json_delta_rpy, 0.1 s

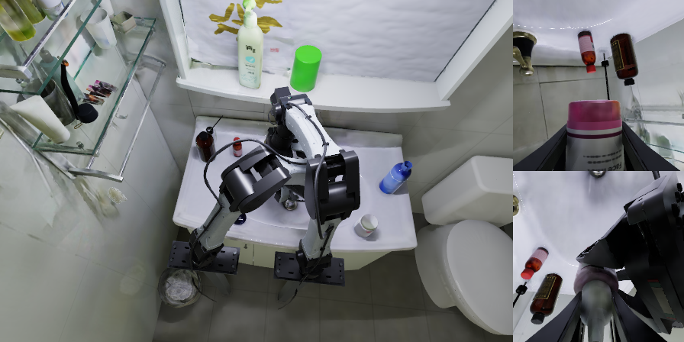R 302 -20 252, -2 20 -98, -99 -16 -1, 24. L 300 -13 197, 62 62 -48, -63 76 17, 41. Camera -174 -3 1031, 48 3 -88, 10 -100 2

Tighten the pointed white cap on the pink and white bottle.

{"right": {"grip": 0.20}, "left": {"position": {"x": 0.2, "y": 0.0, "z": 0.4}, "grip": 0.19}}
